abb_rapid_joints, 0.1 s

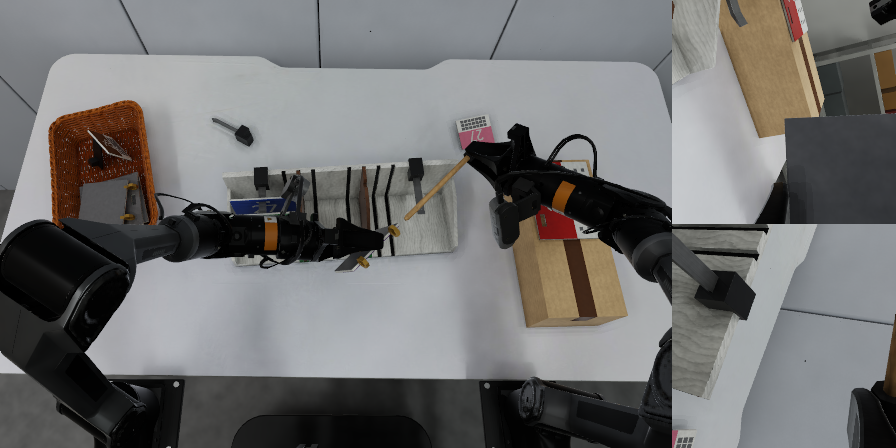R joints -16 83 -39 -92 -51 -35, 355 -212 252, 63 65 -42, 29 30 91, 16. L joints -32 106 -41 65 -61 -99, 232 -43 203, 4 -96 -26, -24 -26 93, 88. Camera -5 3 877, 37 -1 -93, 0 -100 1
T_ROB_R: MoveAbsJ [-15.5,82.5,-39.5,-91.5,-51.4,-35.2], vmax, fine, tool0;
T_ROB_R: g_MoveTo 15.8;
T_ROB_L: MoveAbsJ [-31.7,106.3,-40.7,64.7,-61.0,-99.0], vmax, fine, tool0;
T_ROB_L: g_MoveTo 88.1;

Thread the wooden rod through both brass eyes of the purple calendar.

T_ROB_R: MoveAbsJ [-15.4,82.2,-39.2,-91.7,-51.6,-35.1], vmax, fine, tool0;
T_ROB_R: g_MoveTo 0.0;
T_ROB_L: g_MoveTo 47.5;
